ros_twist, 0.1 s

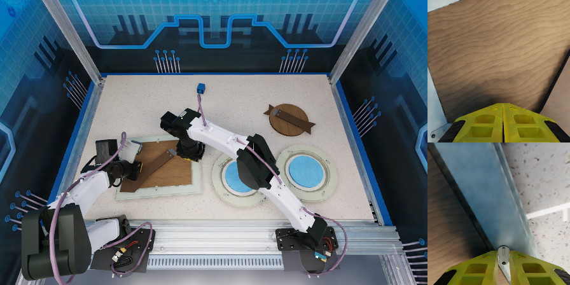R 287 88 32, -1 -1 -100, -29 -96 1, 9. L 258 301 31, 51 -17 -84, -30 -95 1, 0. Camera -108 4 844, 50 0 -87, 0 -100 0

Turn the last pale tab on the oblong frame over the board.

right_twist: {linear: {x: -0.003, y: 0.007, z: 0.001}, angular: {x: -0.07, y: -0.02, z: 1.51}}
right_gripper: {position: 0.007}
left_twist: {linear: {x: 0.000, y: 0.000, z: 0.000}, angular: {x: 0.00, y: 0.00, z: 0.00}}
left_gripper: {position: 0.000}
